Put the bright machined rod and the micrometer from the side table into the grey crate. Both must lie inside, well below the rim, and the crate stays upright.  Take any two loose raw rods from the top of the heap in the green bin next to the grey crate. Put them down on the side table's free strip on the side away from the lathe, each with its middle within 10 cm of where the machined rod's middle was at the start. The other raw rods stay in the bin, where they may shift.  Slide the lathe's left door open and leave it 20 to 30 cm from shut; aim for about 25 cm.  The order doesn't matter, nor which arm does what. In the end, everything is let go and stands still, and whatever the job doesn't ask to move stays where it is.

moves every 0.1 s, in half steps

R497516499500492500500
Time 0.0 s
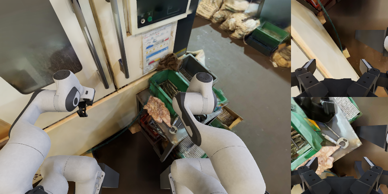C558 R565715357500600502498502400085e564630237 L413714359502600501498501400085e410631240

R496530498498486501500
R493554497497474499500
R492576495496466500500
R492596495494458501500
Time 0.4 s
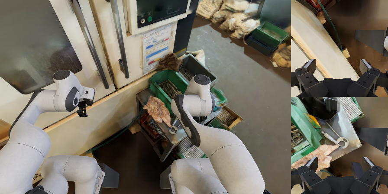C558 R563720357500600502510502400085e565630238 L413714359502600501498501400085e410631240

R494608494493454500500
R494614494493450500500
R497614495493450497500
R500586496493462497500
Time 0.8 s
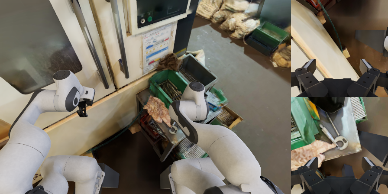C558 R561733357499600500529501404085e567627243 L413714359502600501498501400085e410631240

R501584495495462496500
R501588495495458496500
R502572496497466495500
R502584492495462496500
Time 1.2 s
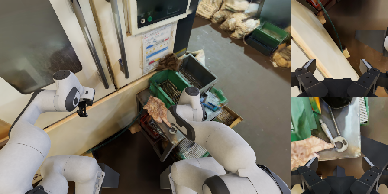C558 R560744356500600499547499412085e568625251 L413714359502600501498501400085e410631240

R500592493495458496500
R503576493497464495500
R502584492497462495500
R501592490497458495500
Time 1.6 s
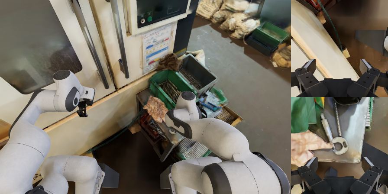C558 R558754356502600498562498422085e567623260 L413714359502600501498501400085e410631240

R500600488499452494500
R499602487499454494500
R501584486497462495500
R502572487498468497500
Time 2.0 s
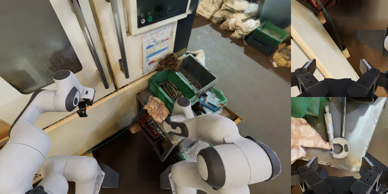C558 R557765354504600500575497434085e566622270 L413714359502600501498501400085e410631240

R503560489499472498500
R504552491501474497500
R503548489501476497500
R504538491499482498500
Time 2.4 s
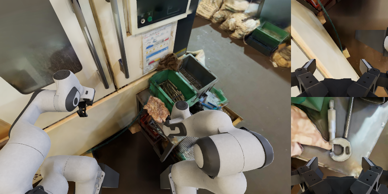C558 R556772354505600501583497444085e565622278 L413714359502600501498501400085e410631240

R506534490499484498500
R506532490499486498500
R506532490502486499500
R506534490502486499500
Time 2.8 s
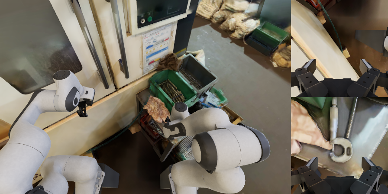C558 R556774354505600502585497448085e564622281 L413714359502600501498501400085e410631240

R507534489500486500500
R509528488499488498500
R511522491499492498500
R512518493499494498500
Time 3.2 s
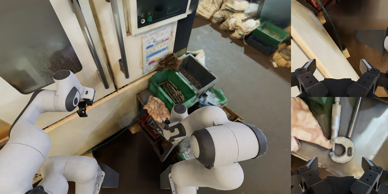C558 R555777353505600503588497452085e564623284 L413714359502600501498501400085e410631240

R512514493
R510514494
R510514494
R510512494
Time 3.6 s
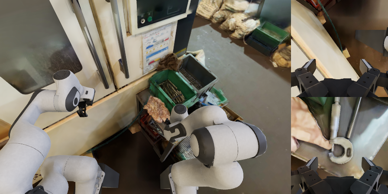C558 R556778353505600503588497453085e564623285 L413714359502600501498501400085e410631240

R506510494
R502506496
hold
hold
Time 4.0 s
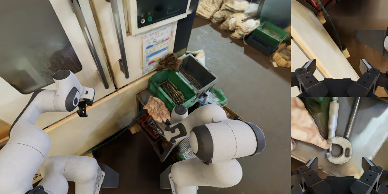C558 R556779352505600502588496453085e564623287 L413714359502600501498501400085e410631240

hold
R499496503
R499496503
R498496501
R498496501
R498496501
R498496501
R498496501
R498496501
R498496501
hold
R498496501
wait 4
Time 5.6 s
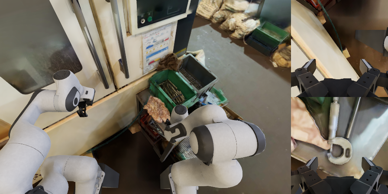C558 R556779352505600503588497453085e564623287 L413714359502600501498501400085e410631240

hold
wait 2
R502516499
R503526501
R503530501
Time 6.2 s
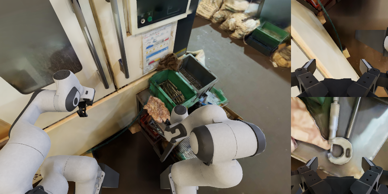C558 R556779352506600503588496453085e564623287 L413714359502600501498501400085e410631240

R504540502
R504544502
R505546504
R504540507
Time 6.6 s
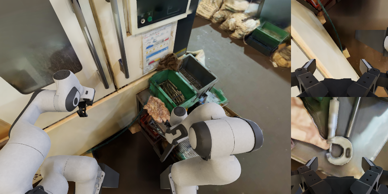C558 R556781352506600503588496453085e564624290 L413714359502600501498501400085e410631240

R503536510
R504534511
R503530510
R504528507
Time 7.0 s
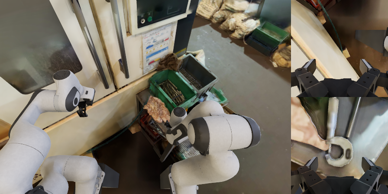C558 R556783351506600503588496453085e564624293 L413714359502600501498501400085e410631240

R503526505
R502524508
R501524509
R501524509
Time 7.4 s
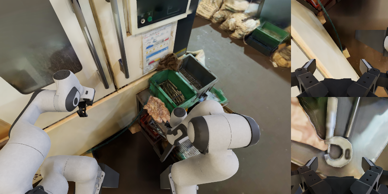C558 R557784351506600503588496453085e564625295 L413714359502600501498501400085e410631240

R501524509
R501524509
R501524509
R499524510
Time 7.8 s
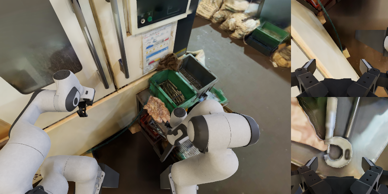C558 R557784351506600503588496453085e564625295 L413714359502600501498501400085e410631240

R499524510
R500522507
R502520503
R503514501
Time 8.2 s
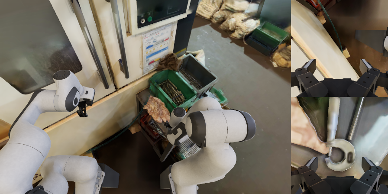C558 R556787352506600503588496453085e563626300 L413714359502600501498501400085e410631240

R502506499498500501460
R502498499500500500460
R499494498500500500460
R497492499500498500460
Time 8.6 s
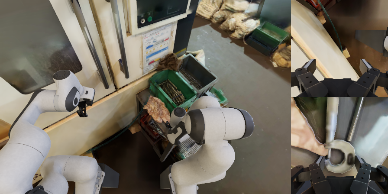C558 R557788353505600502588496453058e563627302 L413714359502600501498501400085e410631240

R500500500500500500500
hold
hold
R500500500500500500514
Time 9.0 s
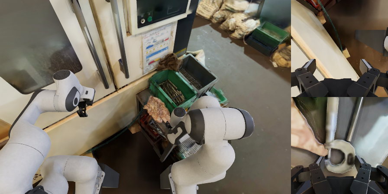C558 R557788353505600502588496453058e563627302 L413714359502600501498501400085e410631240

R508478502503502493460
R517454501503504486460
R538422510505508481460
R556394516506512478460
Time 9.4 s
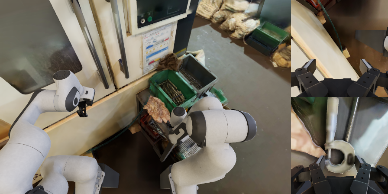C558 R559786353509600502587493451058e564626299 L413714359502600501498501400085e410631240

R572368531509512480460
R584352539513510483460
R593350542514508489490
R597356542516504495490
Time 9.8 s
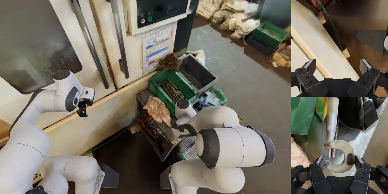C558 R571770361520598506583487445058e568622281 L413714359502600501498501400085e410631240

R599366548516502500490
R596374555515500502490
R585384568514496503490
R576392580510492506490
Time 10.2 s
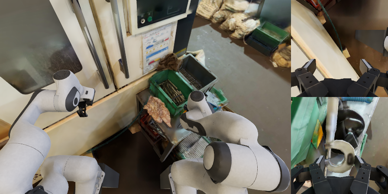C558 R590751373522596516582491443058e571622268 L413714359502600501498501400085e410631240

R555412581507490508490
R538428580502488508490
R525444576499488510490
R507466559496490509490
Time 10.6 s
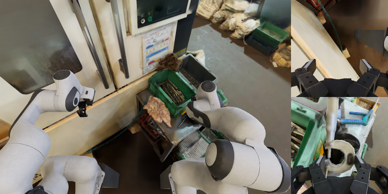C558 R600739384521596521584494446058e573622270 L413714359502600501498501400085e410631240

R502476566494488510490
R501478572494486510490
R504474584494482510490
R502476569493484509490
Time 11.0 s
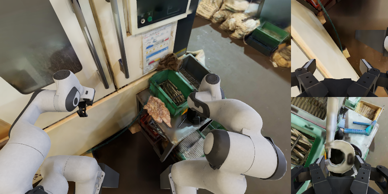C558 R604736395518596522587495451058e573623278 L413714359502600501498501400085e410631240

R500478574493484509490
R497480581493482511490
R496480591493480511490
R494482576493482511490
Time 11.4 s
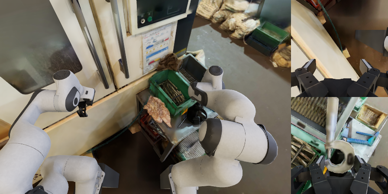C558 R607734406515597521590495457058e571624288 L413714359502600501498501400085e410631240

R493486581492482510490
R490488585493480511490
R489488595491478512490
R485488581493480511490
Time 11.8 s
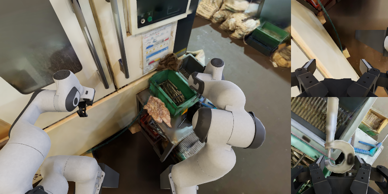C558 R609734417513597519593495464058e569627300 L413714359502600501498501400085e410631240

R487492587493480511490
R486496590493478511490
R488498598494476513490
R483496580496480512490
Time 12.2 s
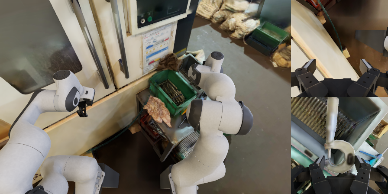C558 R611735427512598517595494471058e567631310 L413714359502600501498501400085e410631240

R479504585496480512490
R473510588494478513490
R471514599493474516490
R471506580495480515490
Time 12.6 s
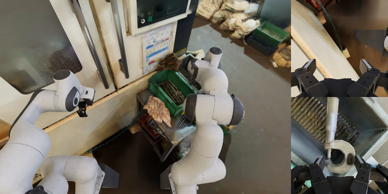C558 R613739439510599513598492480058e568639323 L413714359502600501498501400085e410631240

R469514581497480514490
R468522582497478514490
R462526588498474515490
R461536591495472515490
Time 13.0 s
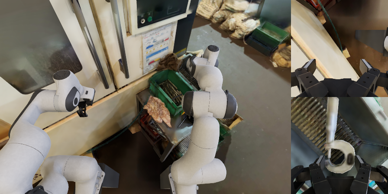C558 R614746448510599510599492488058e569649333 L413714359502600501498501400085e410631240

R461544591497472514490
R461548586497474514490
R458554581497474514490
R457556572497474514490
